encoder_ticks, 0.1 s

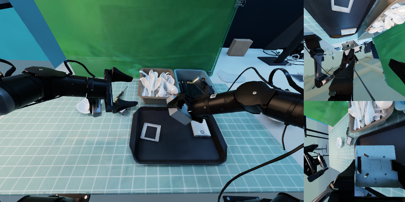R joints 25 77 -50 43 34 6, 283 -74 189, 38 60 -71, -3 -75 -66, 88. L joints -2 77 -53 -75 62 -61, 296 102 266, 33 -86 -39, 93 24 27, 93. Camera 16 32 521, 68 -1 -73, 1 -100 2
2335,2923,1475,2534,2441,2121,88,2026,2919,1446,1195,2759,1349,93

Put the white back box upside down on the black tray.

2393,2987,1470,2263,2359,2312,81,2035,2966,1387,1274,2722,1444,91
